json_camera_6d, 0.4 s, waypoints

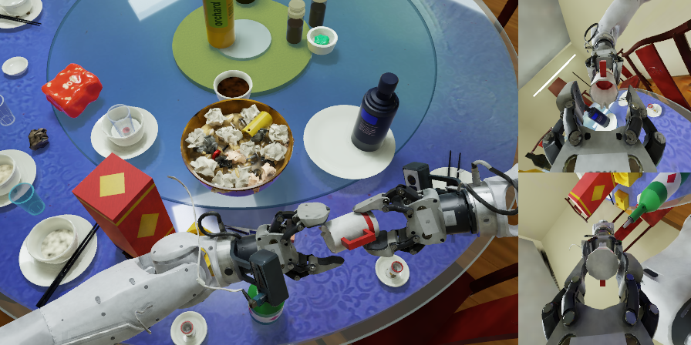R 155 80 618, -92 18 34, 28 92 26, 52. L 111 96 610, 96 -23 -17, 27 93 27, 78. Camera 900, 0 -52 -85
{"right": {"position": [0.155, 0.080, 0.618], "rotation": [0.266, -0.334, 0.904, 0.278, 0.925, 0.260], "gripper": 0.052}, "left": {"position": [0.111, 0.096, 0.610], "rotation": [-0.095, 0.301, -0.949, 0.268, 0.926, 0.266], "gripper": 0.078}}

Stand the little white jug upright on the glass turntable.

{"right": {"position": [0.155, 0.080, 0.618], "rotation": [0.264, -0.339, 0.903, 0.276, 0.924, 0.266], "gripper": 0.012}, "left": {"position": [0.115, 0.094, 0.610], "rotation": [-0.096, 0.300, -0.949, 0.269, 0.926, 0.265], "gripper": 0.024}}
